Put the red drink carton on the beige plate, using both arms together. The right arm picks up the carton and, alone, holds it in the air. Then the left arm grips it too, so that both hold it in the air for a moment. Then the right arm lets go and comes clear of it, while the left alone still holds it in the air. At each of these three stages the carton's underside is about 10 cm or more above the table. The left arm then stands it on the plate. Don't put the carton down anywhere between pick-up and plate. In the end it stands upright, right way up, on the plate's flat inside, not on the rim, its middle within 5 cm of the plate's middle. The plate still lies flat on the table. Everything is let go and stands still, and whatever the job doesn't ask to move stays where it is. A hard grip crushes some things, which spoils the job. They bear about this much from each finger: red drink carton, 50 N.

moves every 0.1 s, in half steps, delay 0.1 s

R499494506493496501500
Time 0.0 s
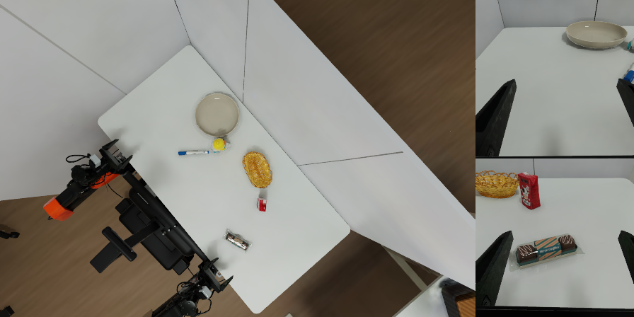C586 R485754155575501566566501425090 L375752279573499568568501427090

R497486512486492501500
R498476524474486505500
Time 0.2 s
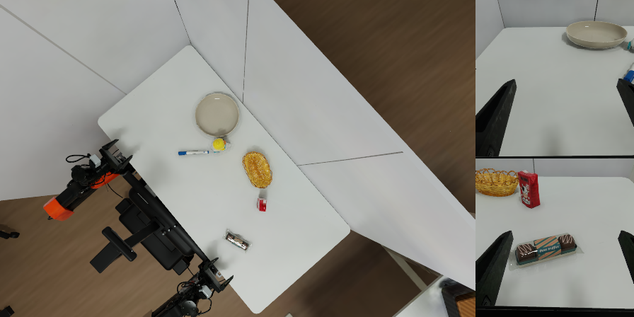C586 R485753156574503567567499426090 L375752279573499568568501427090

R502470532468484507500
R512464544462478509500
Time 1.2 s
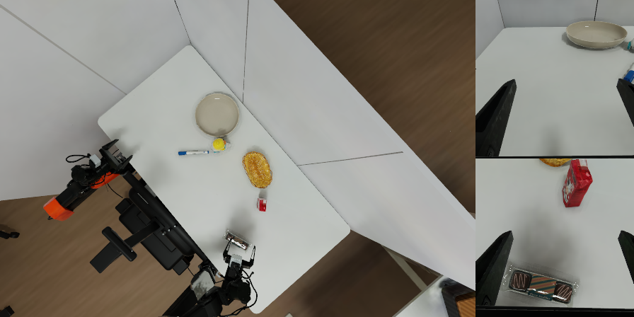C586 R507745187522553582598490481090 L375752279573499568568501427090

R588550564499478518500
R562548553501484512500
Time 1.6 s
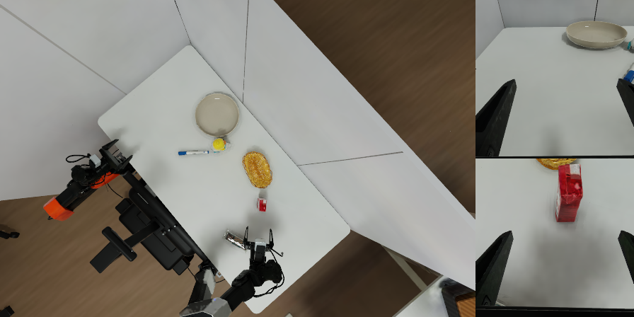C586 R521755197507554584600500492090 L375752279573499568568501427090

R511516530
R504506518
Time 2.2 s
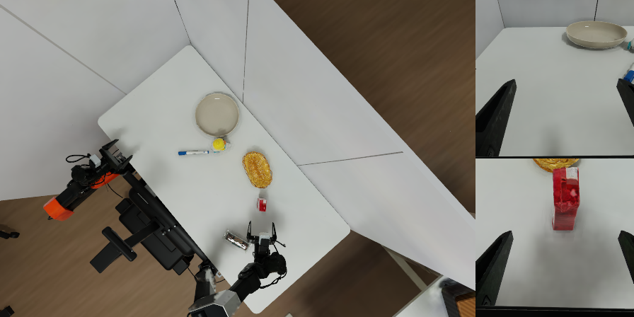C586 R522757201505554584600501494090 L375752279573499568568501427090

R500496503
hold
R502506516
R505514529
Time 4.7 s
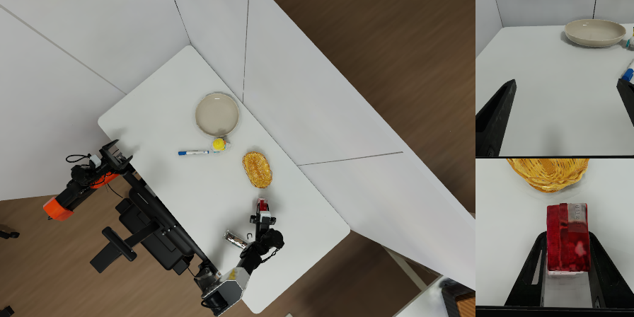C586 R524766219506555584600502492029 L376751277576502565565504424090

R486408511502488496490 L528450481501524530500
R470394521504478495490 L540440476499534534500
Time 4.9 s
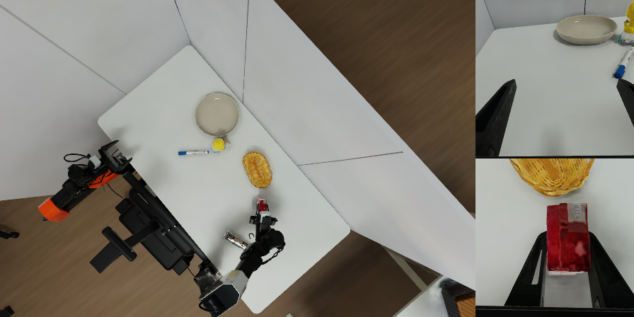C586 R523759220502555583600502496029 L378746275581509558557511419090

R454392528505470496490 L545436480498536537500
R438404538503468498490 L558434483497540535500
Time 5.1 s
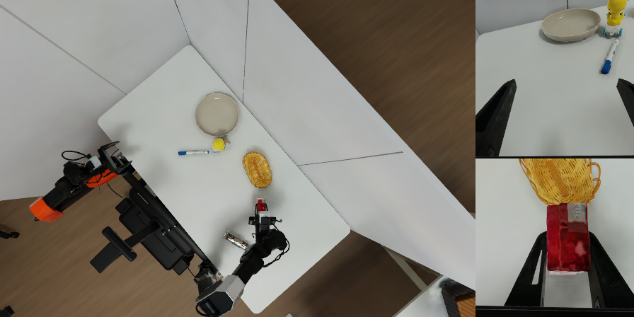C586 R518750222494555584600502506029 L382740272586518548545518412090

R428416544503468498490 L564436488496542534500
R414432549503466498490 L571442493496542531500
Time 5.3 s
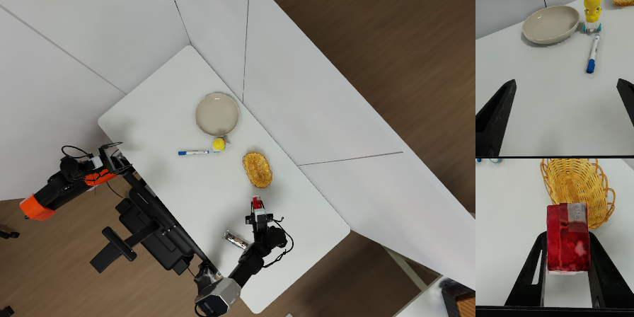C586 R513744225488554583599502514029 L386735271589525538533521408090

R411446552502466499490 L578444495496546531500
R406460555502466499490 L587450501494546528500
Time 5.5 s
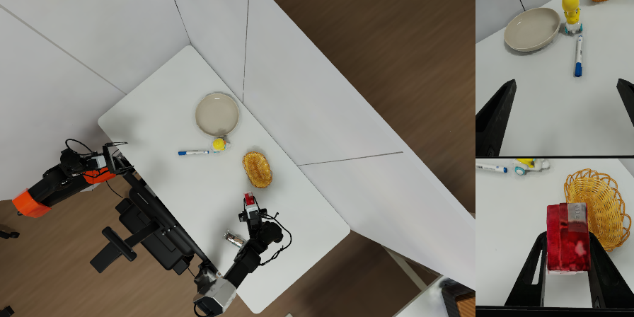C586 R505737230479554582597501525029 L393729269591534523516524404090

R405470556502466499490 L594456503491546525500
R401478555502464499490 L602468504490548523500
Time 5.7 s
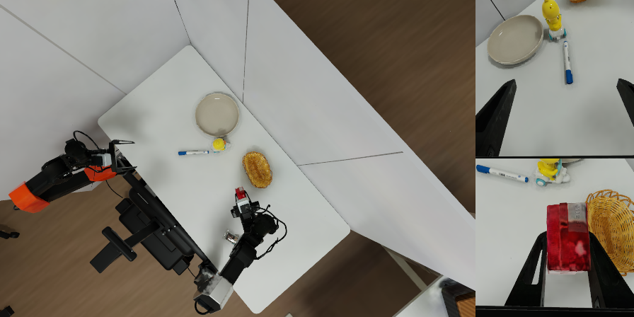C586 R494733236468554578593500538029 L403722268590543504493523403090

R401482555500464500490 L608474505490548520500
R408488551500468500490 L617488508488548517500
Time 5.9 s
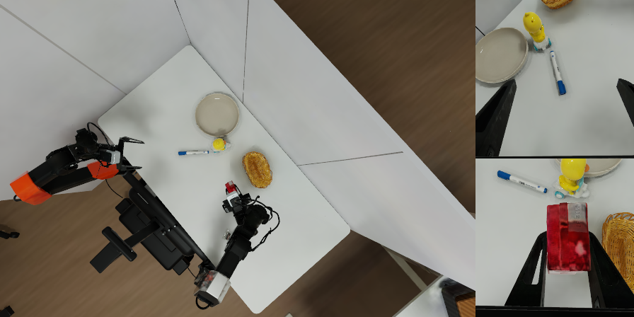C586 R484732242459554573587501549029 L412719268587548488476520405090

R416492548501472502490 L622498507485550514500
R430496537501476502490 L631518505481550512500
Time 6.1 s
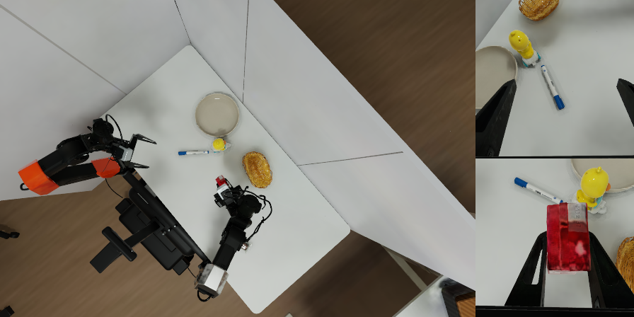C586 R476732247452554569582501557029 L423717268581550471458516411090

R442496530502480499490 L636530503480548510500
R460496521502486499490 L629548496481542508500
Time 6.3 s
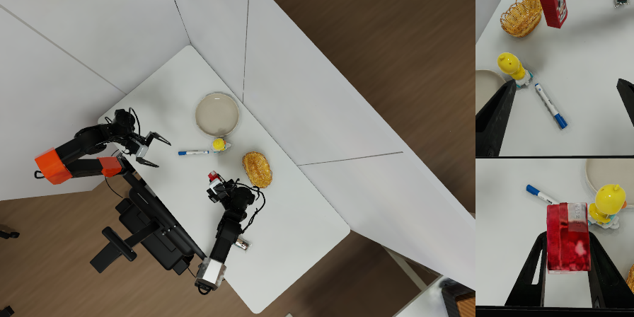C586 R470732250447554565578501562029 L435718267574549454443510419090

R471496515500490500490 L618556492481538505500
R486496505 L592554484485528504500
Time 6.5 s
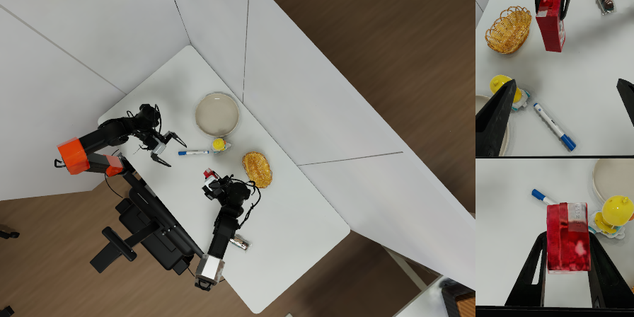C586 R468732251445554564576501565029 L443721267569547445435507424090

R494496502 L575550482488520504500
L550536479492512503500
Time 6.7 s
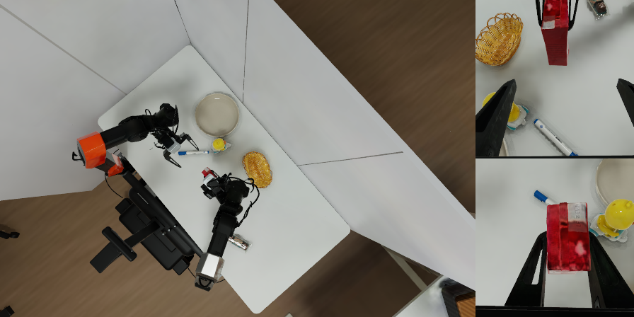C586 R467732252445554563576501565029 L453728265562545435427500431090

L531520481497506500500
L513508487
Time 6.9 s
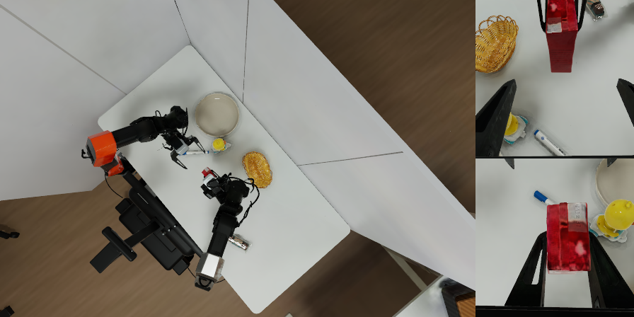C586 R467732252445554563576501565029 L457729263560544433426501433090

L504504495
hold
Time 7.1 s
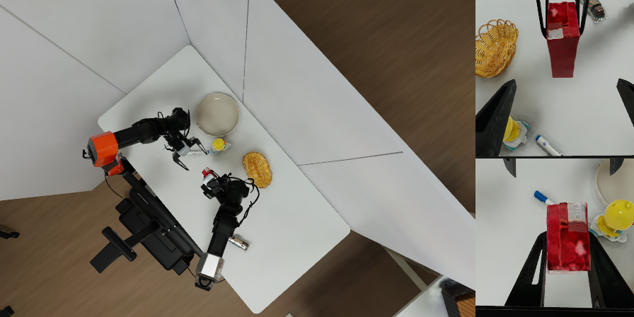C586 R467731252444554563576501566029 L457729263560544433425501433090

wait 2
L510510490
L518520481
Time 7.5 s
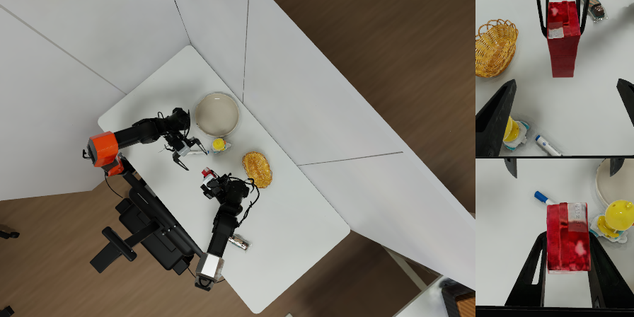C586 R467731252444554563575501566029 L458730262561543433426501433090

L527530466498500501500
L534536459
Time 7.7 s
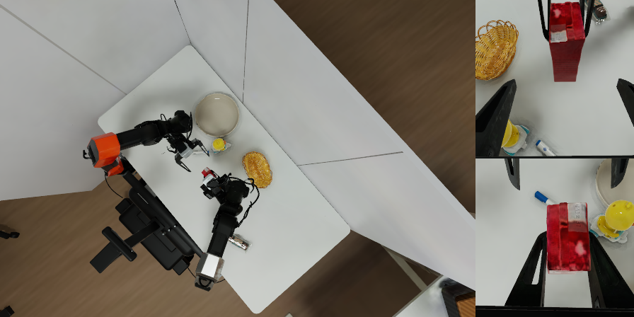C586 R467731252444554563575501566029 L461732260561543434426500433090

L532534457497502500483
L529530459500502500483
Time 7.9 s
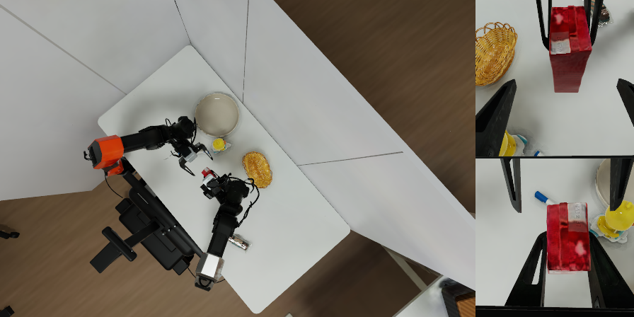C586 R467731252444554563575501566029 L463734257561542433426501433086

L524528469501502502479
L520522474498502501487
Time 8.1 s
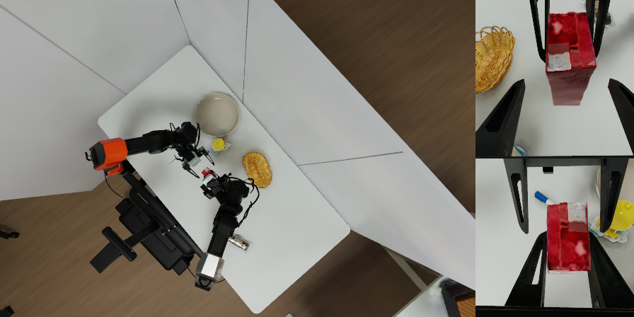C586 R467731252444554563575501566029 L466737252561542433426501433068

L513516485498500501479
L510512490501500502485
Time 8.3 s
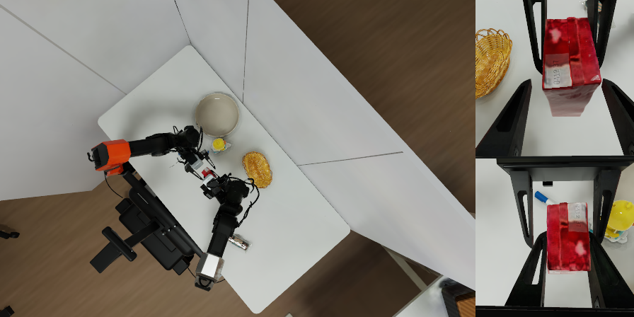C586 R467731252444554563575501566029 L468738251561542433426501433056

L504506495501500502466
L503504498498500501472
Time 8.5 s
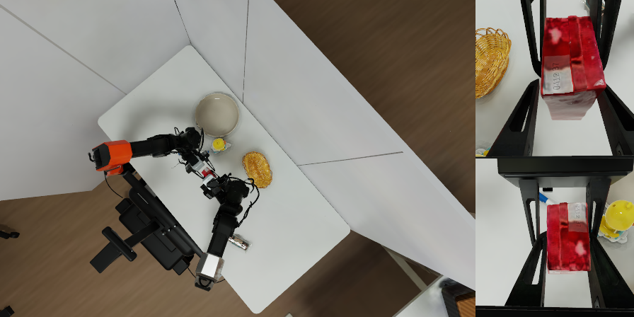C586 R467731252444554563575501566029 L468739250560543433426500433037

L502502499498500501485
L503500500500500500492
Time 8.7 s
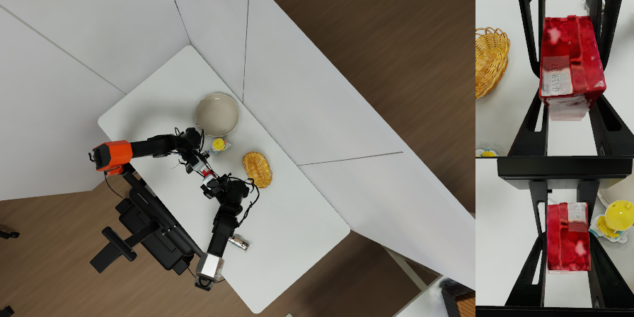C586 R467731252444554563575501566029 L468739250560543433426500433030

L503500500500500500492
L502502499500500500492
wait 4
R500500500503500500526
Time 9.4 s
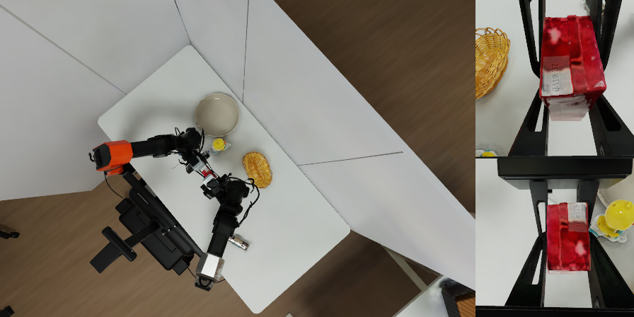C586 R467731251444554563575501566029 L468739250560543433425500433030

R500500500503500500526
R502502499500500500518
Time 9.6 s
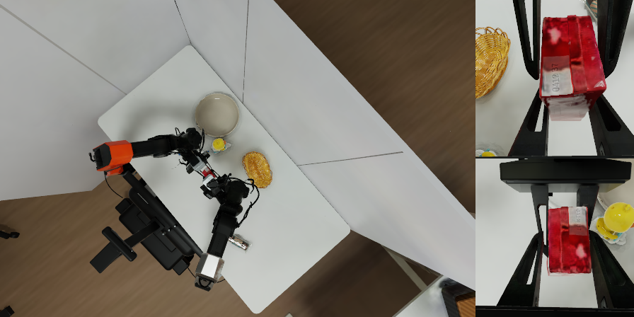C586 R467730251444552564575499566051 L469740250560543433426499433030

R503508500 L498496501
R501508502 L498492501
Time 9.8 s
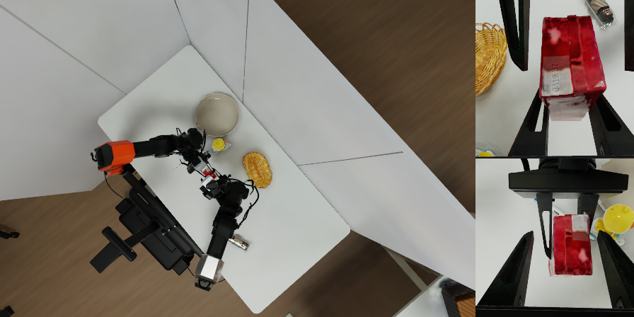C586 R466730251444552564575499566053 L469741250560544433426499433030

R502508503 L498492501
R501506502 L498494501
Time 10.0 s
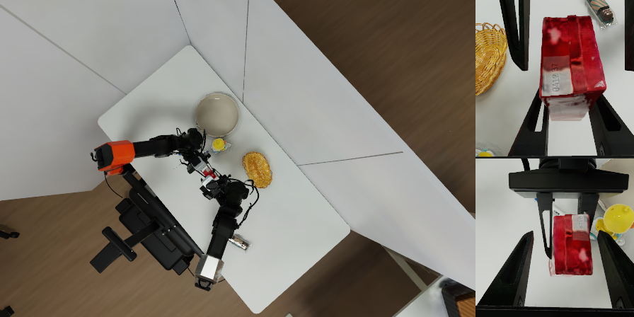C586 R466730251444553564575500566053 L469741250560544433426499433030

R516500485497502500536 L498496501
R531494465500502500536
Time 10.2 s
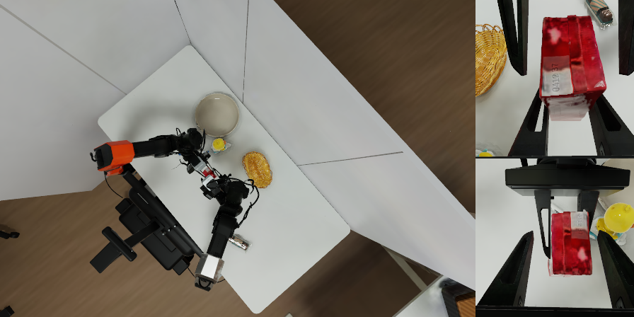C586 R467731251444553563575500566066 L469740250560543433426499433030

R552488437500508500523
R564480412500516500505
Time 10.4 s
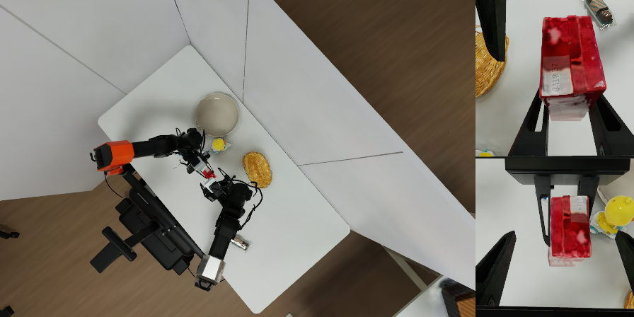C586 R471731246445554564576500565088 L469740250560543433426499433030

R557478410500520500500
R545484417500520500500
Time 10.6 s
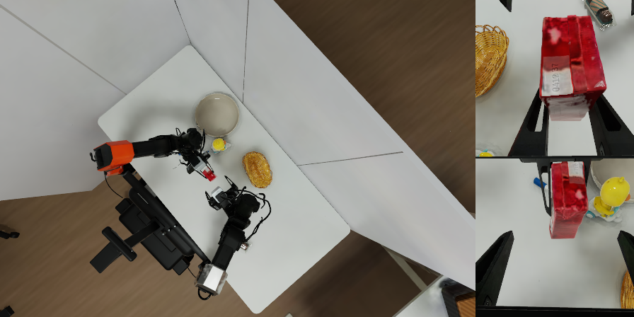C586 R478729237449554567580501560088 L469740250560543433426499433030

R526492439500514500500
R516494455502510499500
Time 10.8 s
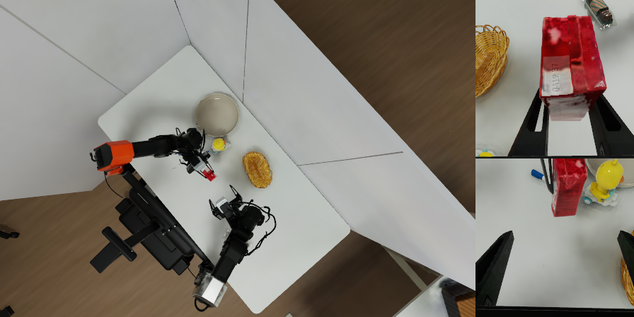C586 R480728231452554569583501556088 L469740250560543433426499433030

R507496477
R503496490
